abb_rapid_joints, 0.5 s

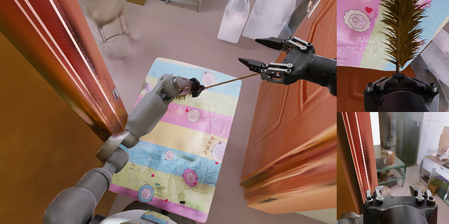R joints 92 45 -98 78 106 -41 -56, 479 -92 865, 35 85 -40, 93 -38 0, 63. L joints 26 -84 -8 -58 -151 -30 -50, 731 -12 172, 51 -46 -73, 83 48 28, 0. Camera 108 -29 1329, 35 12 -93, 32 -95 0
T_ROB_R: MoveAbsJ [91.6,44.8,-97.7,77.8,106.5,-40.6,-56.5], vmax, fine, tool0;
T_ROB_R: g_MoveTo 63.3;
T_ROB_L: MoveAbsJ [26.1,-84.4,-7.8,-57.9,-150.8,-30.4,-49.8], vmax, fine, tool0;
T_ROB_L: g_MoveTo 0.2;

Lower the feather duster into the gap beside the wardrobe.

T_ROB_R: g_MoveTo 62.7;
T_ROB_L: MoveAbsJ [28.6,-83.7,-3.3,-61.2,-130.1,-20.5,-50.7], vmax, fine, tool0;
T_ROB_L: g_MoveTo 0.0;
